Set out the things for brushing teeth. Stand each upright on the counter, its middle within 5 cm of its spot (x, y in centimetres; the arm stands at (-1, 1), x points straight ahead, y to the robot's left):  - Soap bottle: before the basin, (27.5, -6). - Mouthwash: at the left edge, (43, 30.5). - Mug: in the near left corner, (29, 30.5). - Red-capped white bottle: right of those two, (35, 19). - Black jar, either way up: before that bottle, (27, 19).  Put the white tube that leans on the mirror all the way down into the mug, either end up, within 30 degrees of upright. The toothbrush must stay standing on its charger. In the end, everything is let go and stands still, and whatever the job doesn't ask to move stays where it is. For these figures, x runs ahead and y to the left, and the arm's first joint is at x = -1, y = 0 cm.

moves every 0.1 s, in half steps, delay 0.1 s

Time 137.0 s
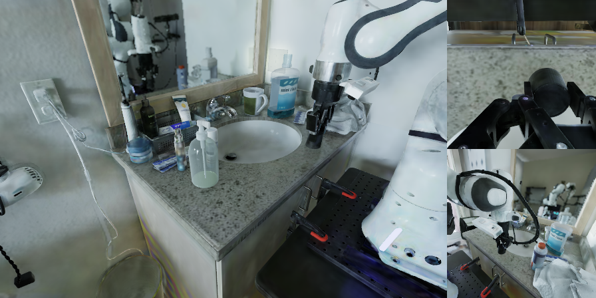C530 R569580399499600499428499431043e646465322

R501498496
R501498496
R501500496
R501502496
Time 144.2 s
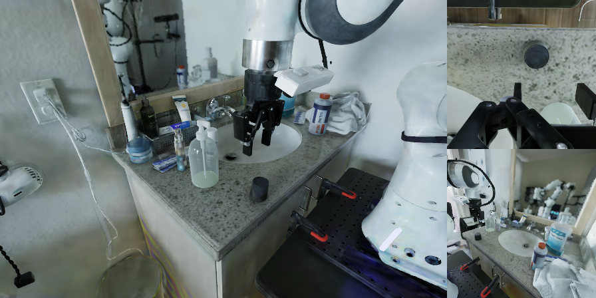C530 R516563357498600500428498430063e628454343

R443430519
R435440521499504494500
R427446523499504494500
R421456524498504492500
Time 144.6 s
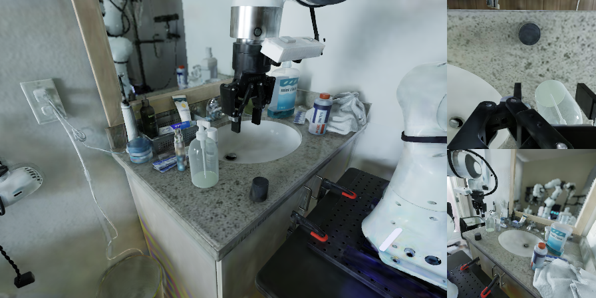C530 R509552361496600501427498432063e626454343

R416460525496504493500
R414468528496506493500
R416474527496504493500
R431484520496504493500
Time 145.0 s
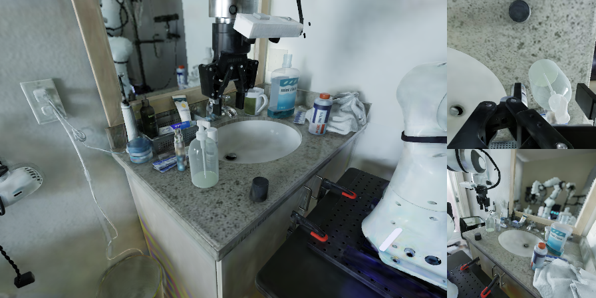C530 R499545366496600501424498435063e618451343

R436494517496502493500
R443500513496500493500
R447504510497500495500
R453506509497500495500
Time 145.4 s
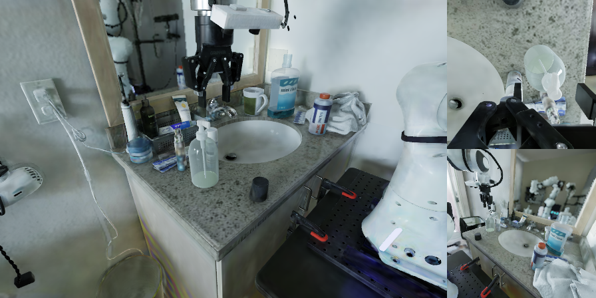C530 R492542369497600501423499436063e609450343

R460506505497500495500
R467512501497500495500
R473518498497498495500
R477522497497498495500
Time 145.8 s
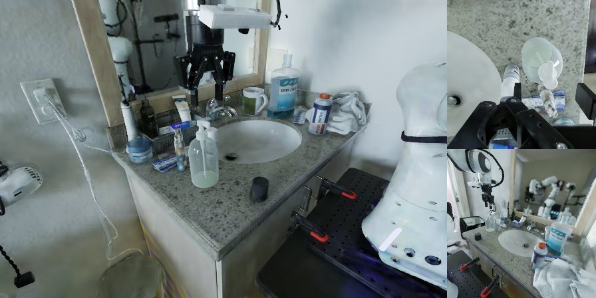C530 R488542371498600502422499437063e605450343

R477524497497498497500
R477522497
R476518495
R476514495
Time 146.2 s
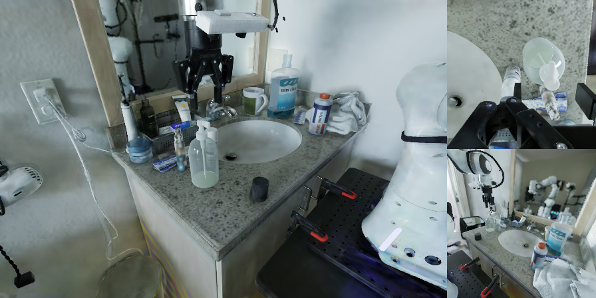C530 R488544372499600502422501437063e602449343

R476512495
R476510495
R479510497
R485508497
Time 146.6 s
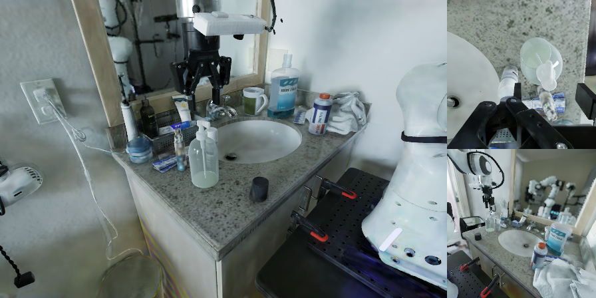C530 R486545371499600501423500437063e601449343

R492506500
hold
hold
R504496499
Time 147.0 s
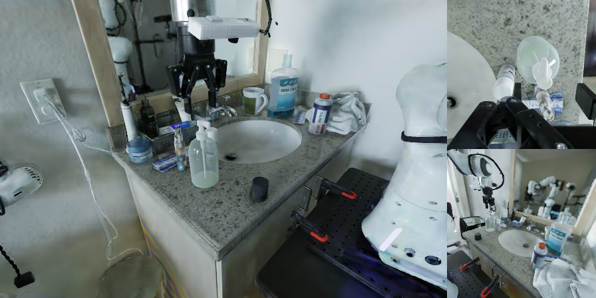C530 R485546371500600500423500436063e598449343

R504496499
R504498499
R504498499
R506498499
R505498497
R505498497
R505498497
R505500497
R506502499
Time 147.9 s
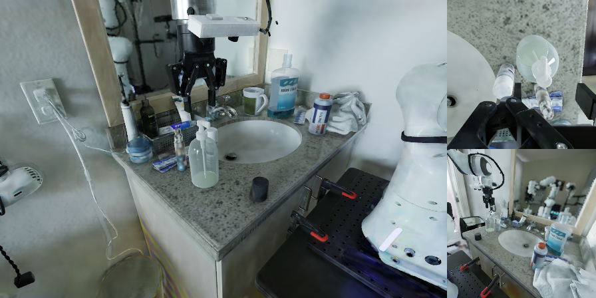C530 R484545371499600500423500436063e599449343

R506504499
R506504499
R504502499
hold
hold
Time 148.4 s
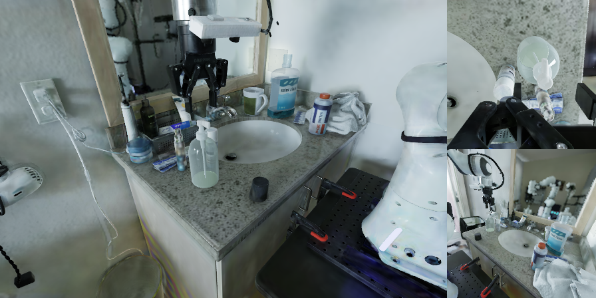C530 R485546371499600500423500436063e599449343

hold
R498516498
R495532497
R493548497
R489560498
R488564501
R488564503
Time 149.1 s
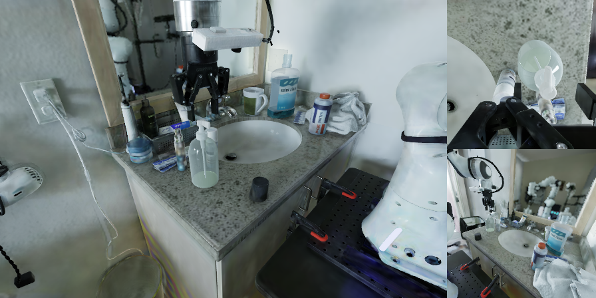C530 R486551370500600500423500436063e598449343

R486554503
R487546505
R487538505
R487536505
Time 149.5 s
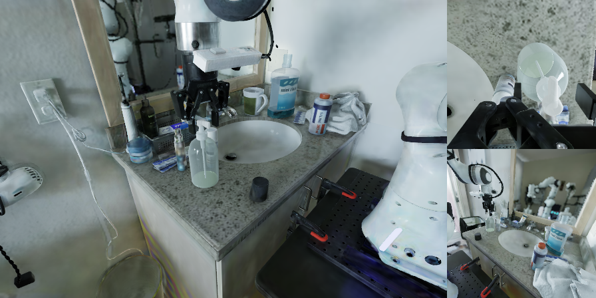C530 R486559370500600500423500436063e595450343

R487526505
R489518505
R489512505498500500460
R489508505498500500460
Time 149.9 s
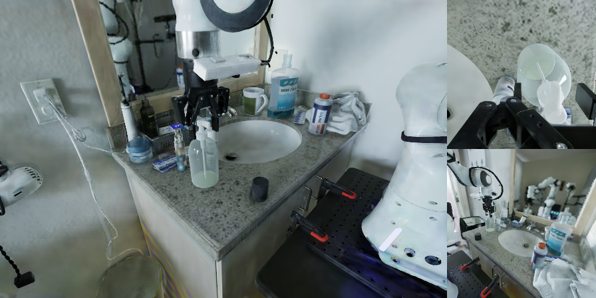C530 R486562370500600500423500436061e594450343

R487508507498500500460
R487508507500500500460
R487506505500500500460
R489504505500500500469
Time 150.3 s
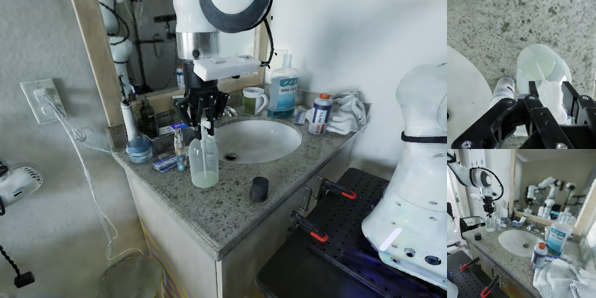C530 R486562370500600499423500436029e593450343

R490502502500500500476
R494502501500500500476
R496502501500500500476
hold
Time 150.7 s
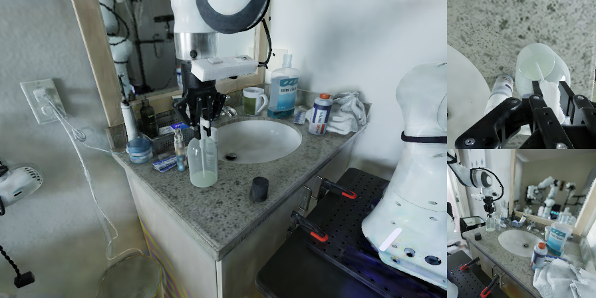C530 R484562370500600499423500436025e592450343

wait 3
R502480500
R502460500
R502440500
R506422499
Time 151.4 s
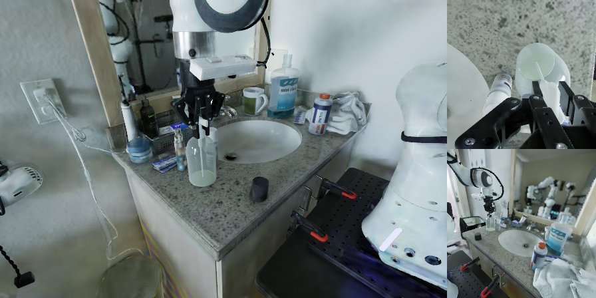C530 R483561371499600500423499436025e592450343

R510432498
R514446497
R516464496
R518476496
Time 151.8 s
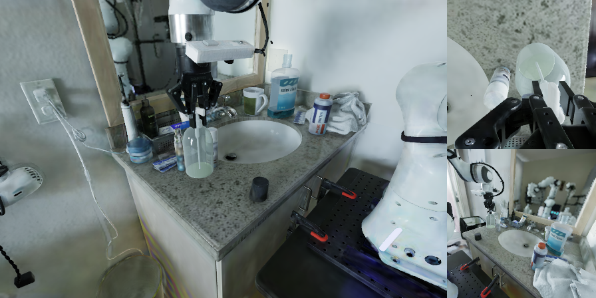C530 R482555371499600499423499436025e593450343

R518478496
R516478496
R514480497
R510484498
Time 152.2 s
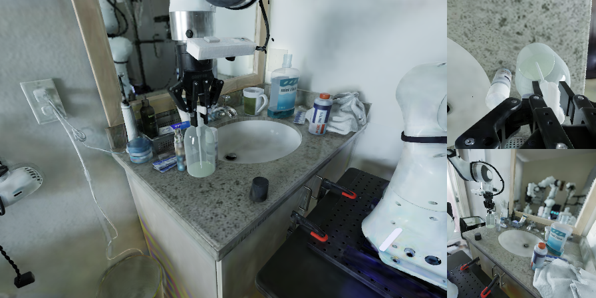C530 R483554370500600499423499436025e595450343

R506492501
hold
hold
R500506502
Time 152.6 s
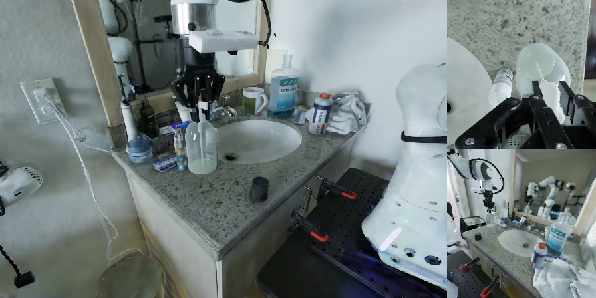C530 R484551370500600499423499436025e596450343

R500506500
R500506500
R500506502
R500504502
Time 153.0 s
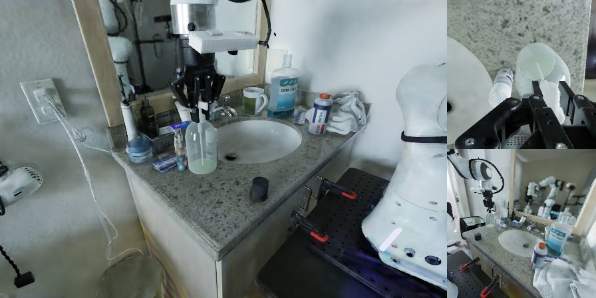C530 R485552370500600499423499436025e596450343

R498504502
hold
hold
hold
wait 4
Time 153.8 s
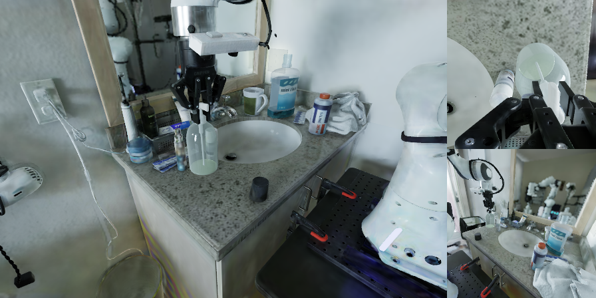C530 R485552370500600499423500436025e597450343

R516490490500496502490
R535482482500494502490
R562474476500490502490
R588466474500488502490
R609466481498488500490
R618466487498488500490
